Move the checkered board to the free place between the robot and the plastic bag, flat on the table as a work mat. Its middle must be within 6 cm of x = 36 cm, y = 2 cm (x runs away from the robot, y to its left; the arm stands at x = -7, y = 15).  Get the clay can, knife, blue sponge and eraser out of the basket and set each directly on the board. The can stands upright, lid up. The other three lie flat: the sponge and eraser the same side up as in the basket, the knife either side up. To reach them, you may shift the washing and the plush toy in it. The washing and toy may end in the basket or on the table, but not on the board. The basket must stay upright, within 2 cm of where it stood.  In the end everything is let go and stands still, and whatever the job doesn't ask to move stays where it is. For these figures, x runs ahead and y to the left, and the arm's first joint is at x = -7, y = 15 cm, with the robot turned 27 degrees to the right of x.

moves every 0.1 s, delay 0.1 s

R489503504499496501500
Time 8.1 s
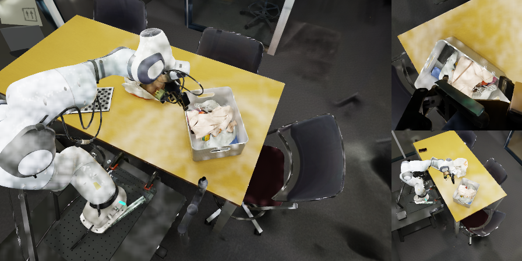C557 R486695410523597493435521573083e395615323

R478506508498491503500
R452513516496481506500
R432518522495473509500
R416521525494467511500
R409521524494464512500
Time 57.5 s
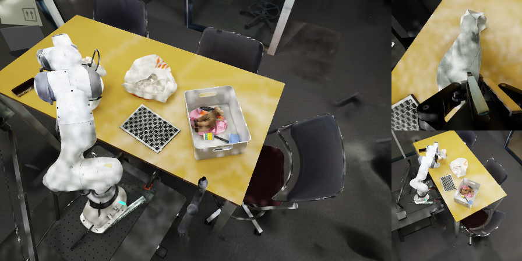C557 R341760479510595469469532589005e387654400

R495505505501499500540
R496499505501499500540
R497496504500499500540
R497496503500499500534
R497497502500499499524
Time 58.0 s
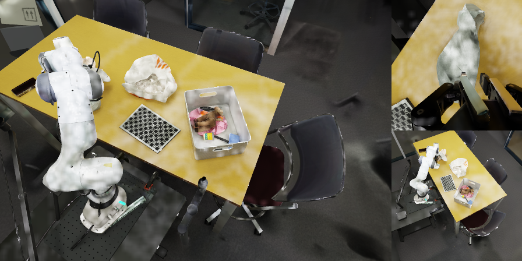C557 R340765480510595470469532590030e387657401

R498498501500499499515
R498498501499499499506
hold
hold
hold
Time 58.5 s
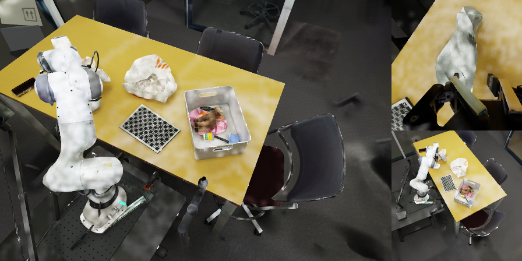C557 R339764480511595470468531590050e386657401

hold
hold
hold
hold
hold
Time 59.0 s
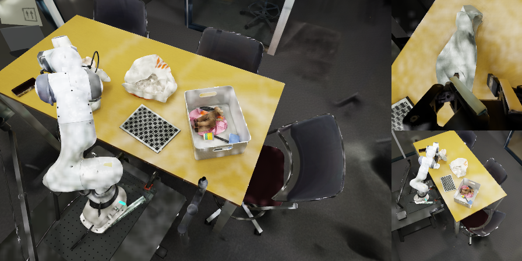C557 R339764480511595470469532589050e385658402

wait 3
R506489498
R511479497
R535465489
R558454482
R579453472502502502500
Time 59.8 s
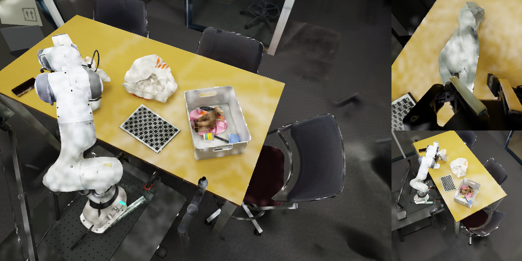C557 R343760481511595470468532589050e388655400

R590455463502503503500
R593462456504505504500
R592468452506506505500
R590474450507506505505
R589477449508507505505
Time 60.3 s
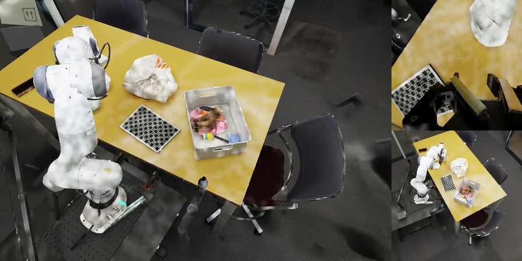C557 R375745475507596471471529591050e401636387

R588480450509507506505
R587481451509508506500
R587483452510508506500
R586484453510509506500
R585487455510509507500
